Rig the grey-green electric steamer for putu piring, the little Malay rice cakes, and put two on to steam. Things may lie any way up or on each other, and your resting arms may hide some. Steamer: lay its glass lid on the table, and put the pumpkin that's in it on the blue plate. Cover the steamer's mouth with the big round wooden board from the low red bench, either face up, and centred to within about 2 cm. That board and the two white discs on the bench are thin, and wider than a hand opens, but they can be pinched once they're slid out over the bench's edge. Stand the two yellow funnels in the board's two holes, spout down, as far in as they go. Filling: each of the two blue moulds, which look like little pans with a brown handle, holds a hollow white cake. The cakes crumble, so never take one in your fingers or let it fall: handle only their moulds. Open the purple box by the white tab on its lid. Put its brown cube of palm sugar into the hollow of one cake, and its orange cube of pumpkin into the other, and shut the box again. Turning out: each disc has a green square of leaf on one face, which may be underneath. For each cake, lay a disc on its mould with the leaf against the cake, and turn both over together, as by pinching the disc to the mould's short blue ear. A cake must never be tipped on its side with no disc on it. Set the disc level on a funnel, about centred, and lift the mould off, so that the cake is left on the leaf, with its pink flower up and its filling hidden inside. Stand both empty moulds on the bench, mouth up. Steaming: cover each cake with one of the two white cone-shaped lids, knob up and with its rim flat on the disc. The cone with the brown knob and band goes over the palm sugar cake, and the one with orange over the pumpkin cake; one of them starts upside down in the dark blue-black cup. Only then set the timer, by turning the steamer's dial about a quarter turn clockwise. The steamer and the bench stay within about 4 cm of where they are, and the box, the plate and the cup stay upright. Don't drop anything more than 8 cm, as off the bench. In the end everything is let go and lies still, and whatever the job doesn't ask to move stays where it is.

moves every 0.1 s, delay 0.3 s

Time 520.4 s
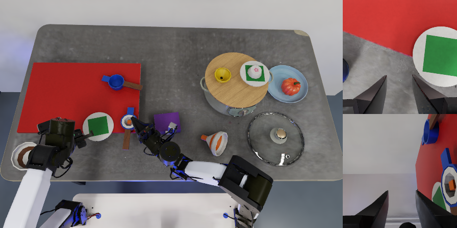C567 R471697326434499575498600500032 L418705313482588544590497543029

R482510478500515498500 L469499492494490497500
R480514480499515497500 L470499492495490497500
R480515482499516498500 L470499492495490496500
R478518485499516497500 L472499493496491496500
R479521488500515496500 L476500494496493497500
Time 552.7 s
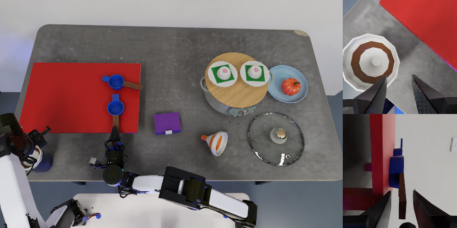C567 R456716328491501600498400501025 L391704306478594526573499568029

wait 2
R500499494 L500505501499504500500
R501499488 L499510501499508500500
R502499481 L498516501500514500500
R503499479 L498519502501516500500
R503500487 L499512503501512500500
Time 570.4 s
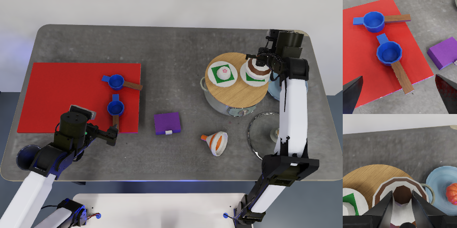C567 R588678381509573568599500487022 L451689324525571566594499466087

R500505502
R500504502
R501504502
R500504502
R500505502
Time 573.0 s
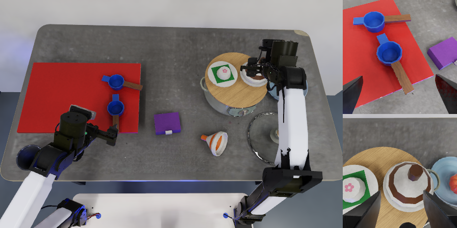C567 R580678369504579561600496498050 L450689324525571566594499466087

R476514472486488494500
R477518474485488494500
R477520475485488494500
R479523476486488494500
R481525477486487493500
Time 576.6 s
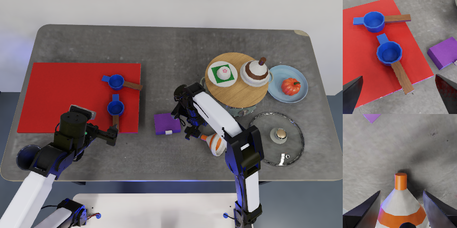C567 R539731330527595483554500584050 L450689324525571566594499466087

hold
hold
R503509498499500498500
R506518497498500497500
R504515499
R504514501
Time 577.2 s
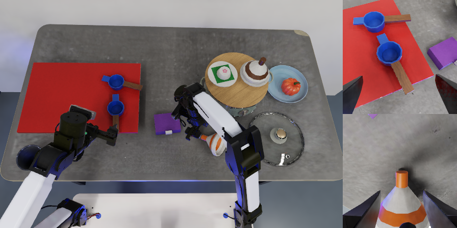C567 R540732329528594481554501584050 L450689324525571566594499466087

R504514500501500498500
R504515500
R503513500500500499500
R502510501
R502508501
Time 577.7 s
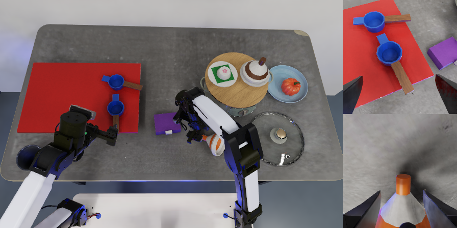C567 R542739327531593479554501584050 L450689324525571566594499466087

R502509500
R502509500
R502509500
R501508500
R501505501501500499460
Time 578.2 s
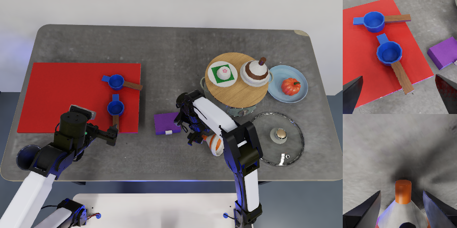C567 R543742327531593479554501584050 L450689324525571566594499466087

R500503502501500499460
R500502501500500499473
R500502501500500500490
R500502501501500500490
R499502501501500500490
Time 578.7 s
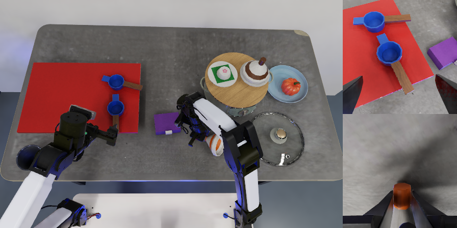C567 R544744326531593479554501584020 L450689324525571566594499466087

R499502501
R500502501
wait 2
R500485502502501501490
R501469503503501501490
R502458507509504504490
R505456508514506507490
R505460510517508508490
R504464511517508509490
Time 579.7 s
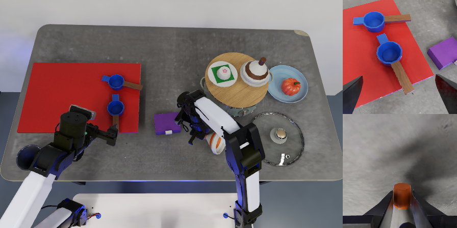C567 R543736329528595485555497583020 L450689324525571566594499466087

R503466512518508509490
R503465513518508509490
R501464514518508510490
R502465514518508510490
R502464514518508511490
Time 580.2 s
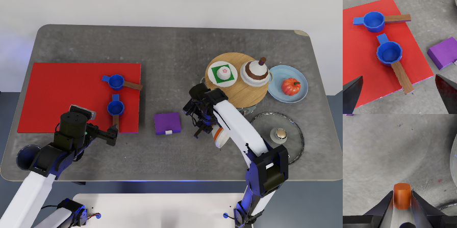C567 R546719333514598510566483573020 L450689324525571566594499466087

R501464514519508511490
R501463515519508512490
R501463515519508512490
R502462515520507512490
R501461515520507512490
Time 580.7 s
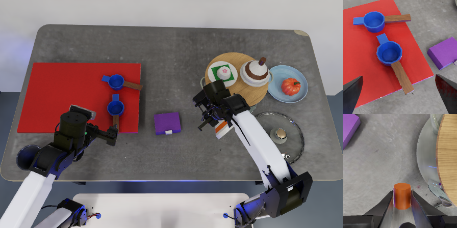C567 R547704339502593537577475559020 L450689324525571566594499466087

R501460516520507512490
R501460517520507512490
R502461517520506512490
R502462518521505512490
R503465520521505512490
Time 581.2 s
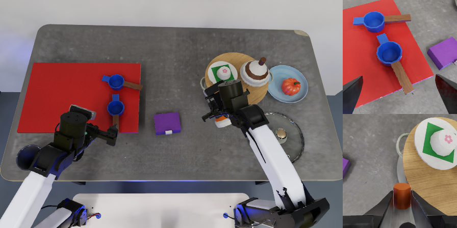C567 R548688345493578562587474542020 L450689324525571566594499466087

R503466521522505513490
R503468523522505513490
R504470524523504512490
R505473526523503512490
R505474527524503512490
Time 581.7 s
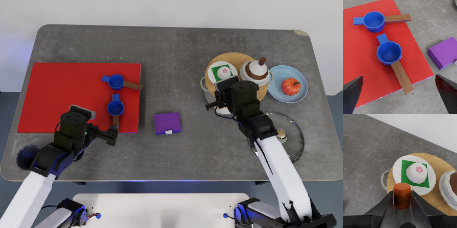C567 R550677354488555583594480528020 L450689324525571566594499466088

R505477528524503512490
R506479529524503512490
R507482528523503511490
R506484523520502509490
R504484518517501507490
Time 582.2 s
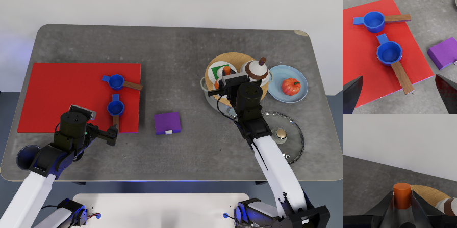C567 R553674367487526596598489517020 L450689324525571566594499466088

R503483511514500505490
R502486508511500504490
R502488507510500504490
R502490507509500504490
R502490506508501503490
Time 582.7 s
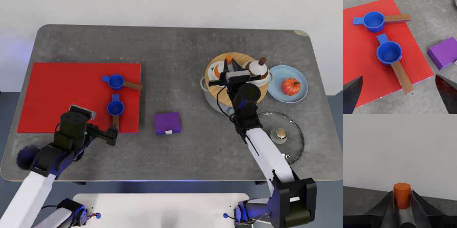C567 R555674376488505599599495512020 L450689324525571566594499466088

R502489506508500503490
R503490506507500503490
R503490505507501503490
R500489502506500502490
R500489500505500502490
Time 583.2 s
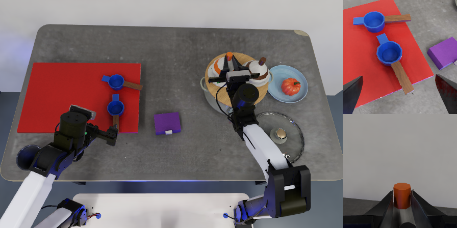C567 R556675380489498599599497511020 L450689324525571566594499466088

R500489499504500501490
R500491499
R500491499
R500491499
R500493499
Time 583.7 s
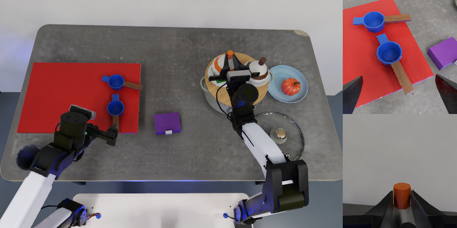C567 R556674381490494599599498510020 L450689324525571566594499466088

R500494499
R500496500
R500498500
hold
hold
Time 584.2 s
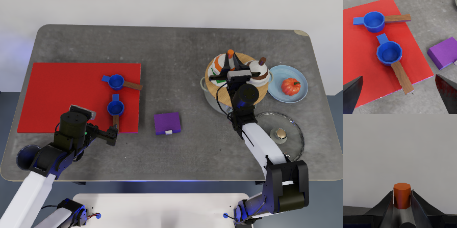C567 R556672381490492599599499510020 L450689324525571566594499466088

hold
R500506500
R500513501
R500519501
R501520500
R501515500
R501511500
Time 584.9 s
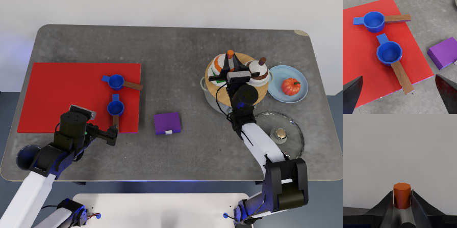C567 R556676381489492599599499510020 L450689324525571566594499466088

R501510500
R501510500
R501510500
R501510500
R501510500
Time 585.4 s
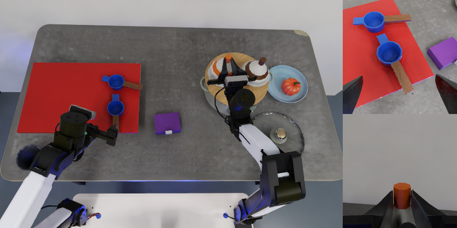C567 R556681381489491599599499510020 L450689324525571566594499466088

R501508500
R501505500499500500527
R501503500499500500527
R501504500499500500518
R501505500
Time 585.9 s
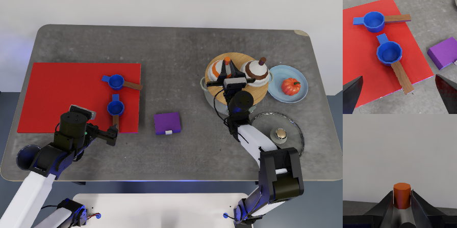C567 R556683381489491599599499510028 L450689324525571566594499466088

R501505500
R500505500
R500504500
R500503500
R500503500
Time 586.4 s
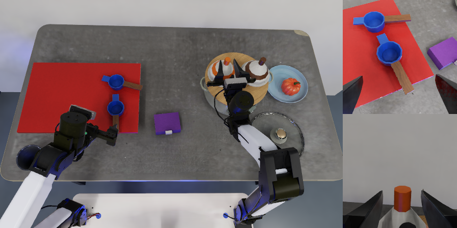C567 R556683381490491599599499510045 L450689324525571566594499466088

R500502500
hold
hold
hold
R501499490
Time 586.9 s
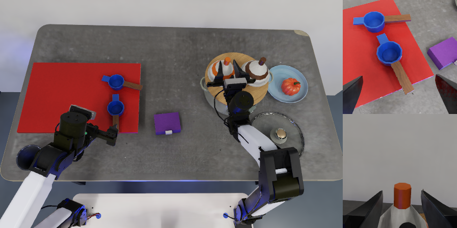C567 R556684381490492599599499510045 L450689324525571566594499466088

R502499481
R503496472
R503496468500500500500
R506497466499501500489
R509501466497501500489
R513505468494502500494
R516507469493502500500
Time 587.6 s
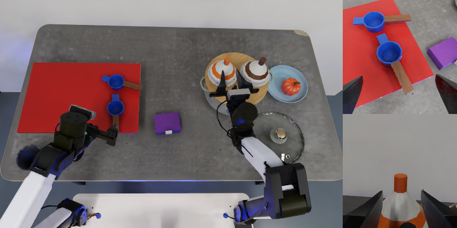C567 R558683367489493599599499511041 L450689324525571566594499466088

R516510470492502500500
R516512470492502500500
R516516472492502499500
R516519474492501499500
R515524478492501500500
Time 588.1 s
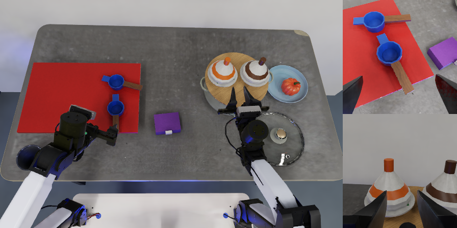C567 R566686352494503600600500506035 L450689324525571566594499466088

R513527481492501500500
R511530487493501500500
R511531491494501500500
R510530494495501499500
R509527495497501499500
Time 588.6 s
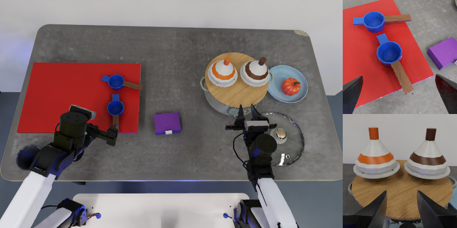C567 R574699341497517599600500503035 L450689324525571566594499466088

R505514498
R504510499500500499500
R505511499500500499500
R505514498
R504508499500500498500
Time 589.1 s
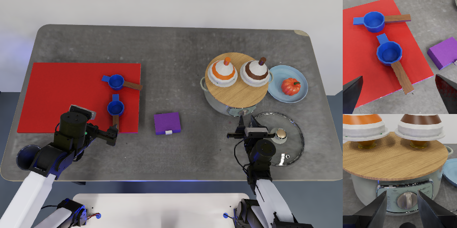C567 R578712339499525597600501501035 L450689324525571566594499466088

R503503500
R503504500
R502504500501499499500
R501502500
R501502500501500499500
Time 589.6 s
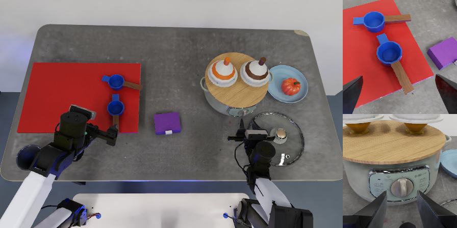C567 R580720338500529596600501499035 L450689324525571566594499466088

R502502500
R502502500501500499500
hold
R500496501
R500495501
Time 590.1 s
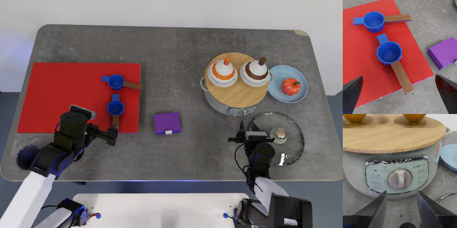C567 R581723337501531595600501499035 L450689324525571566594499466088

R500496501
R500496501
R500496501
R500497501
R500497501
hold
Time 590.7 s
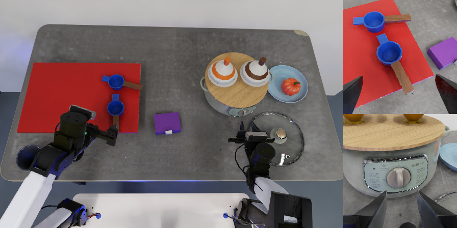C567 R581723337500530595600501499035 L450689324525571566594499466088

hold
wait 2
R499504508500500500495
R498507514499500500495
R499504512
R501502510
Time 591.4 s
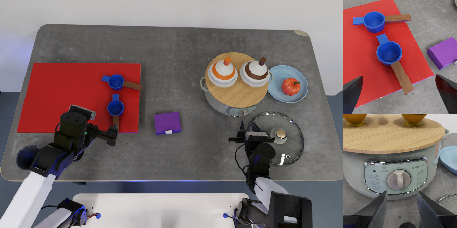C567 R581723339500530595600500500033 L450689324525571566594499466088

R500503510
R500503509
R501502508
R501502506
R501502505
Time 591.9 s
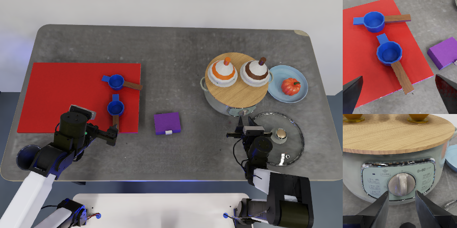C567 R580725344499530595600500501031 L450689324525571566594499466088

R501502506
R501502507
R501501505
R501501502500501500470
R502501501500501500470
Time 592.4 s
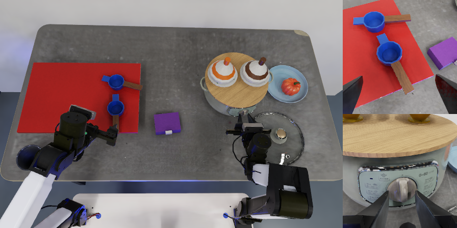C567 R580726347499530595600500501031 L450689324525571566594499466088

R502501500500502500483
R501501500500501500486
R501501500500501500486
R501501500500501500486
hold
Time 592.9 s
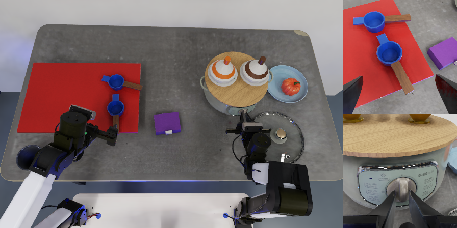C567 R580726347499530596600499501015 L450689324525571566594499466088

hold
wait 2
R501501500499502505490
R501501500498502510490
R501501500496503516490
R501500500495503520490
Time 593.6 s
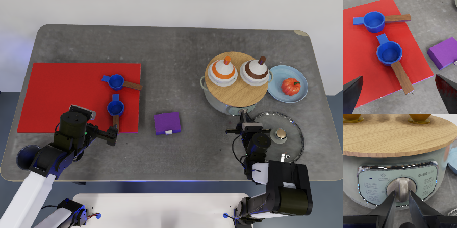C567 R580726347499529596600501500015 L450689324525571566594499466088

R501500500495503521490
R500500500496503521490
R500500500496503521490
R500500500496503522490
R500500499496503522490
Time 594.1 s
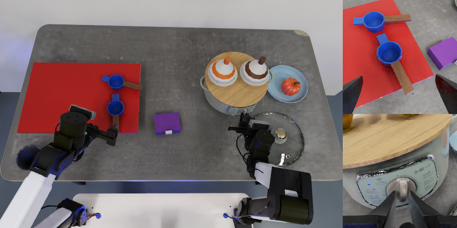C567 R580726347494535593596528496015 L450689324525571566594499466088

R500499500496503522490
R500500500495503521490
R500500500495503521490
R500500500496503521490
R500499500496503522490
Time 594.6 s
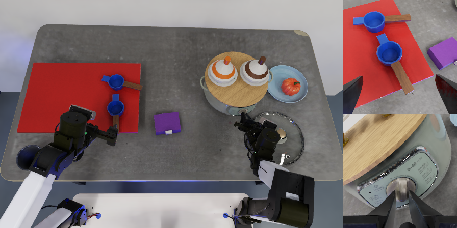C567 R580726347486538591581557489015 L450689324525571566594499466088

R500499500496503522490
R500500500496503522490
R500499500496503521490
R500499500496503521490
R500500500496503521490
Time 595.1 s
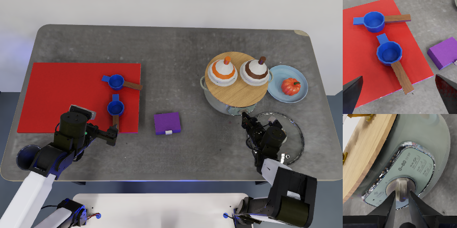C567 R580726347477538590557580481014 L450689324525571566594499466088

R500499500496503521490
R500499500496503521490
R500499500496502521490
R500499500497502520490
R500499500497502518490
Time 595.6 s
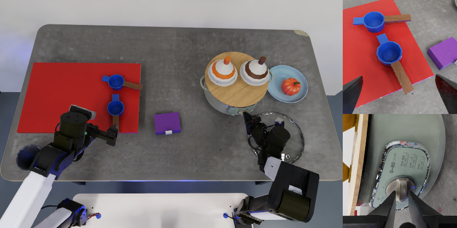C567 R581725347469535588528592473014 L450689324525571566594499466088

R500499501498502511490
R500499500499501505490
hold
hold
hold
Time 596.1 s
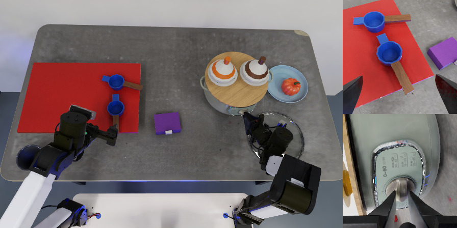C567 R581725347464532588506595468014 L450689324525571566594499466088

R500500500500500500519
R500500500500500500519
R500500500500500500515
hold
hold
hold
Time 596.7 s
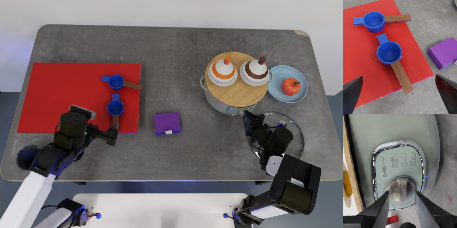C567 R581725347464532588506595468032 L450689324525571566594499466088

hold
R501498494
R503495487
R504491479
R505489476
R506485477
R506483479
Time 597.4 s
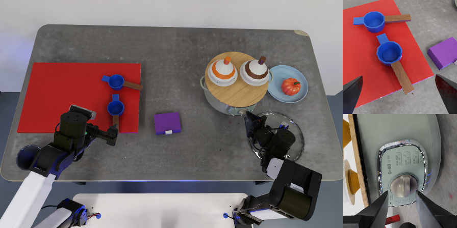C567 R582722343465531588506595469032 L450689324525571566594499466088

R506482480
R506481481
R505483482
R505484484
R502492490
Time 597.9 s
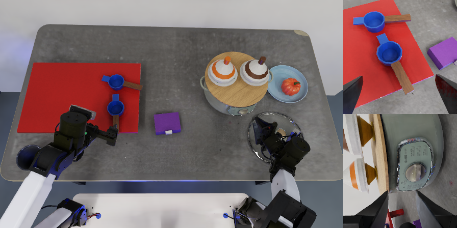C567 R586712334465530589506595470032 L450689324525571566594499466088

R499498495
R498501498
hold
hold
hold
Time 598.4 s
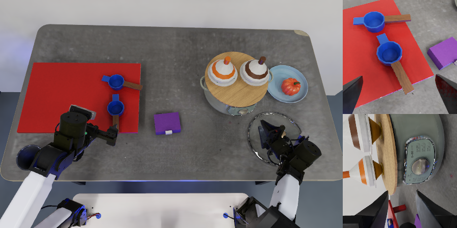C567 R588707330464531588505595468032 L450689324525571566594499466088

hold
hold
hold
hold
hold
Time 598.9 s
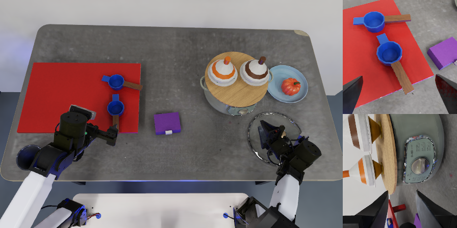C567 R588708330464532588506595468032 L450689324525571566594499466088

hold
hold
hold
hold
hold
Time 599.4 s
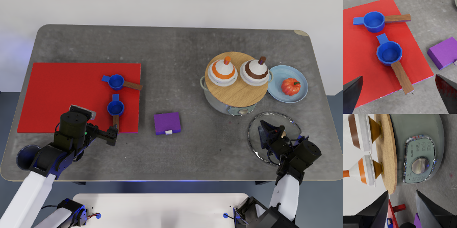C567 R588707330464532588506595468032 L450689324525571566594499466088

done
